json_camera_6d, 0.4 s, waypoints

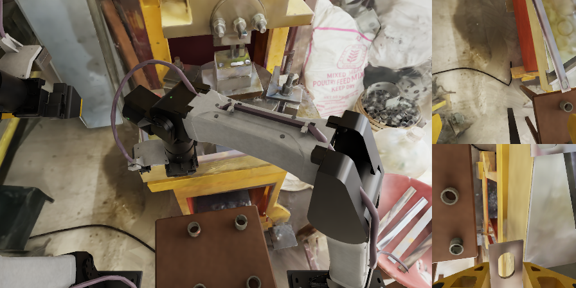R -83 45 590, -9 38 92, -18 -92 36, 21. L -327 -66 486, 4 16 99, 100 0 -4, 94. Camera 1347, -2 -58 -81
{"right": {"position": [-0.083, 0.045, 0.590], "rotation": [-0.979, 0.132, -0.154, -0.180, -0.916, 0.358], "gripper": 0.021}, "left": {"position": [-0.327, -0.066, 0.486], "rotation": [0.004, -0.987, 0.161, 0.999, -0.003, -0.045], "gripper": 0.094}}

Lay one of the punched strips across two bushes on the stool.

{"right": {"position": [-0.109, 0.188, 0.677], "rotation": [-0.983, 0.102, -0.151, -0.148, -0.932, 0.332], "gripper": 0.000}, "left": {"position": [-0.327, -0.067, 0.486], "rotation": [0.004, -0.987, 0.160, 0.999, -0.003, -0.044], "gripper": 0.094}}
